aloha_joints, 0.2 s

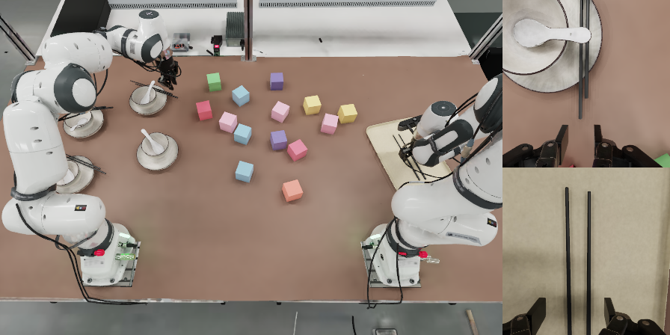R joints -23 7 -6 -157 -51 169 7, 362 -701 43, 4 -21 -98, 25 -94 22, 66. L joints 0 42 -19 -85 16 124 -92, 697 354 111, 0 0 -100, 93 -36 0, 29. Camera -242 -7 1119, 45 0 -89, 0 -100 0
[0.001, 0.726, -0.331, -1.477, 0.275, 2.173, -1.605, 0.34, -0.395, 0.130, -0.109, -2.737, -0.888, 2.947, 0.115, 0.76]

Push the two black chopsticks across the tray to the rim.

[0.001, 0.726, -0.331, -1.477, 0.275, 2.173, -1.605, 0.34, -0.365, 0.207, -0.156, -2.702, -1.005, 3.003, 0.232, 0.77]
